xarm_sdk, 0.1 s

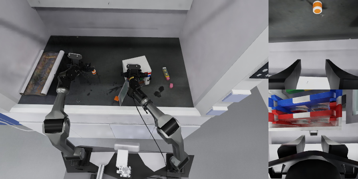R 507 -11 199, 93 4 -36, -3 100 1, 36. L 522 309 202, 84 -11 -53, 12 99 0, 46. Camera -86 -37 940, 51 2 -86, 6 -100 1
right.set_servo_cartesian([507.4, -10.9, 199.2, 178.1, 68.8, -179.8])
right.set_gripper_position(356)
left.set_servo_cartesian([522.1, 309.0, 201.7, -179.6, 57.9, 173.1])
left.set_gripper_position(454)

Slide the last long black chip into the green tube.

right.set_servo_cartesian([508.7, -9.9, 194.2, 179.3, 68.5, -178.7])
right.set_gripper_position(361)
left.set_gripper_position(456)
